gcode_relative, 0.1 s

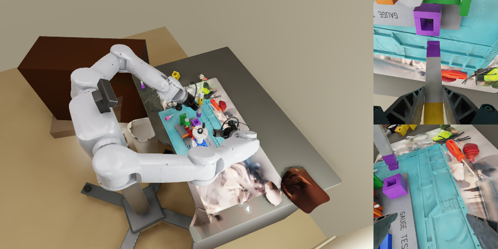R 538 -41 85, 3 76 -65, 94 -24 -24, 81. L 483 113 154, 62 -4 -78, -7 99 -11, 20. Camera 68 -577 1118, 26 51 -82, 89 -45 0

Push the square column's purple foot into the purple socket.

T1 G91 G1 X0.0 Y0.0 Z0.0 A0.0 B0.0 C0.0 S82.6
T2 G91 G1 X-3.1 Y-3.6 Z-0.7 A0.5 B-0.5 C-0.1 S4.1
